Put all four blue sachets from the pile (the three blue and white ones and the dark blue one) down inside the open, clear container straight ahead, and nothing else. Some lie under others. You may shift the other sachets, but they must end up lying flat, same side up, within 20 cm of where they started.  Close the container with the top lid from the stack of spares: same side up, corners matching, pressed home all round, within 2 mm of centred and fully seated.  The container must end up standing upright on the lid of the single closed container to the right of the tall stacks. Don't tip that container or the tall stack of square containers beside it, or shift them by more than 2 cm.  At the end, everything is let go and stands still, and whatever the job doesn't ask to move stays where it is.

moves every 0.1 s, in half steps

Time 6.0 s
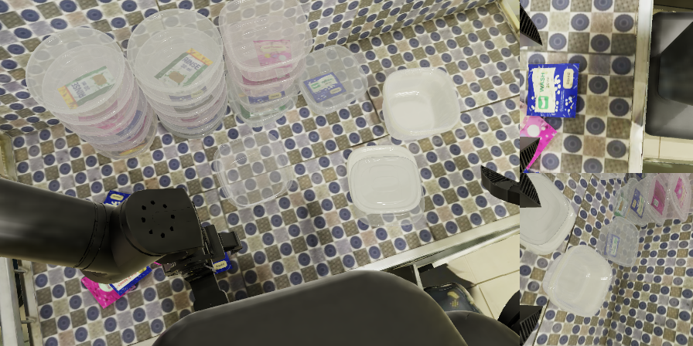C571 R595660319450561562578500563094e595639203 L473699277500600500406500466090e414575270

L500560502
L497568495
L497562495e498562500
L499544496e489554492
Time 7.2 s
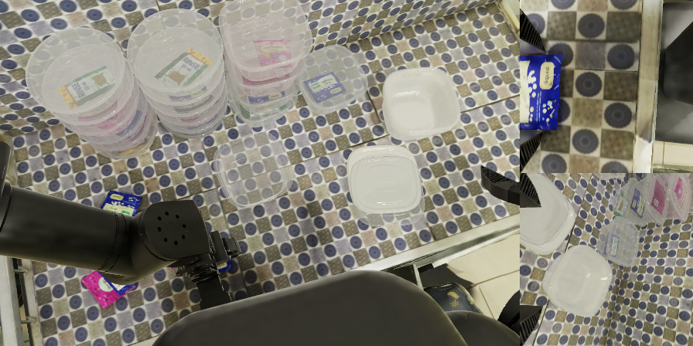C571 R595660319450561562578500563094e595639203 L473714277500600500406500466078e416588271

L500500498500500500489
L498502498498500500489
L498502498498500500490
L498502498500500500494
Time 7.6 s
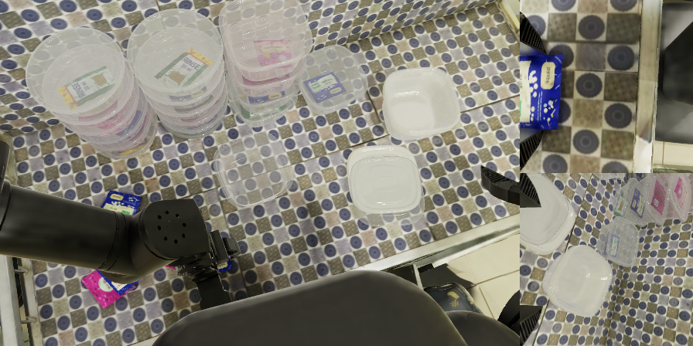C571 R595660319450561562578500563094e595639203 L473714277500600500406500467075e416587271

L498504498500500500494
L498504498500500500494
L498504498500500500504
L498504498
L498504498
L498504498
L498504498
L498504498
L498504498
L498504498
L498504498
L498504498
L498504498
L498504498
L500478500
L502452502
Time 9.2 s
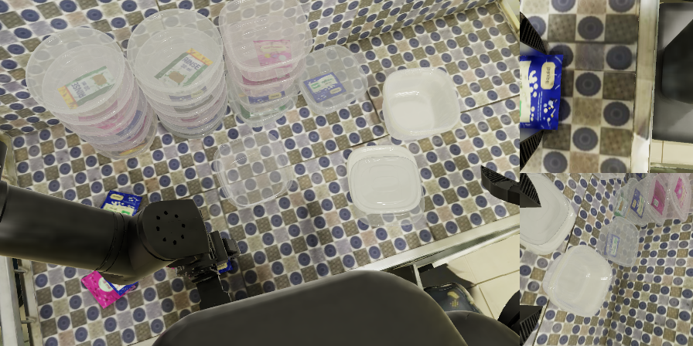C571 R595660319450561562578500563094e595639203 L473713277500600500406500467075e415587271

L512416526500492500500
L523396545500484500500e474454483
L541406578504464499500e487482492
L555426593503444496500
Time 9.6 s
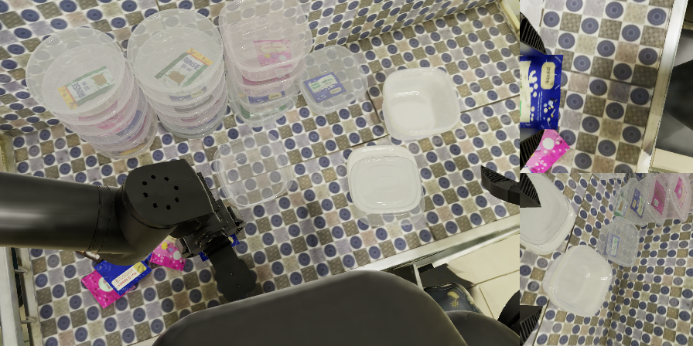C571 R595660319450561562578500563094e595639203 L478693288499600499415499447075e413580270

L563460604503440496500
L566486611502442498500
L565500607500442500500
L563502604500444498500
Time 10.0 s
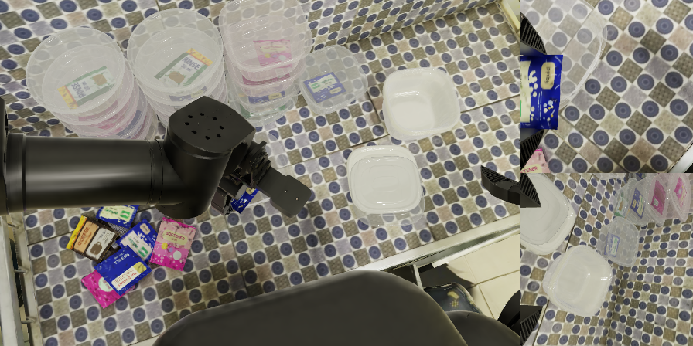C571 R595660319450561562578500563094e595639203 L490690310499600500445500416075e424587275

L549504579500456498500e560554516
L535502557500468498500e545546510
L520504526498484498500
L509502508
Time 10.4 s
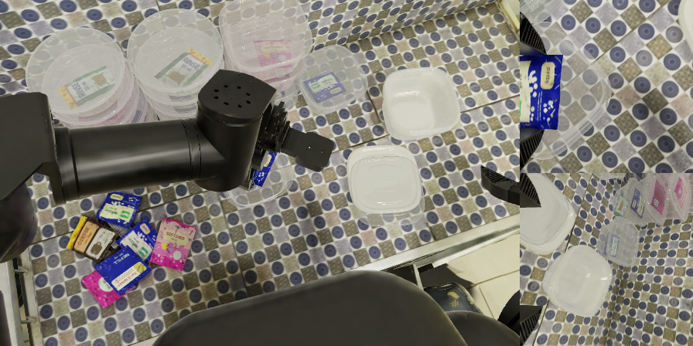C571 R595660319450561562578500563094e595639203 L496690320500600500462500407075e433594277

hold
L503500496
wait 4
L502532498
L502566498500504500500
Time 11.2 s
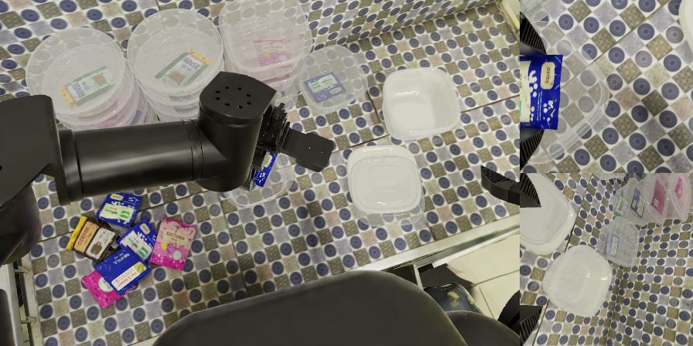C571 R595660319450561562578500563094e595639203 L497694320501600500462500408075e434596277

L499584496
L497582495
L498564498e511554486
L498548498e507550485
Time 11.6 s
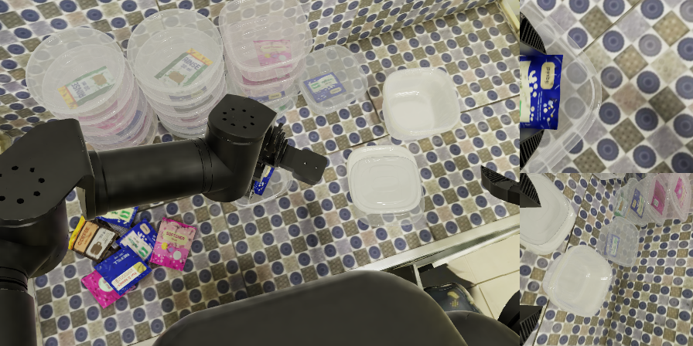C571 R595660319450561562578500563094e595639203 L496708320500600500460500408075e437606276

L503526496
L498510498
L500500502500500500514
L500500502500500500506
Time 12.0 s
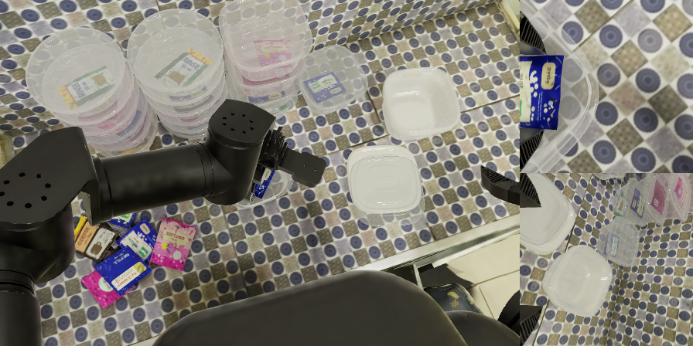C571 R595660319450561562578500563094e595639203 L496710320500600499461500408079e437608275

hold
hold
hold
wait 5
L500464500
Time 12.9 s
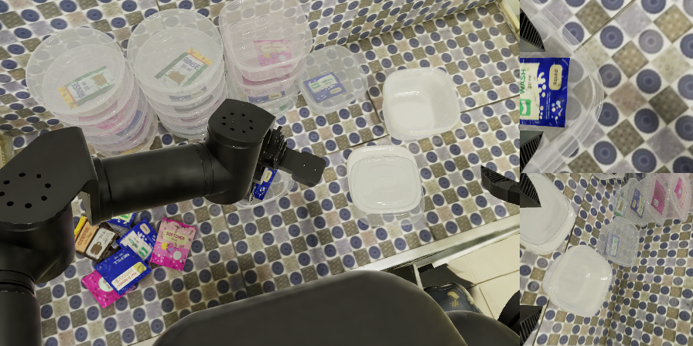C571 R595660319450561562578500563094e595639203 L496709319500600499461499408081e436607275

L500428500
L491398505502502500500
L482388501502506500500
L456426496502528498500e433452488
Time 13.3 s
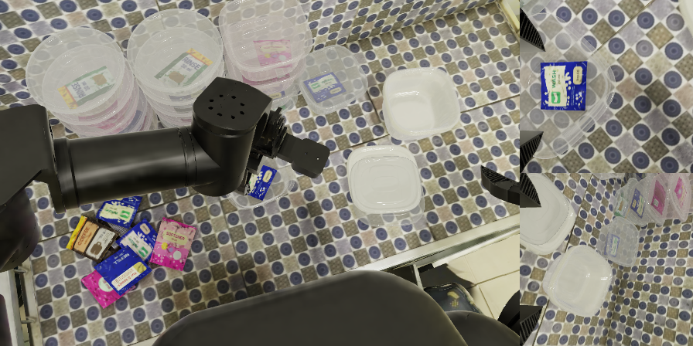C571 R595660319450561562578500563094e595639203 L494691319500600499455500411081e429597275

L430470492502548498500e421466474
L410498482500552502504
L410500482500552502500
L408502482500552502506
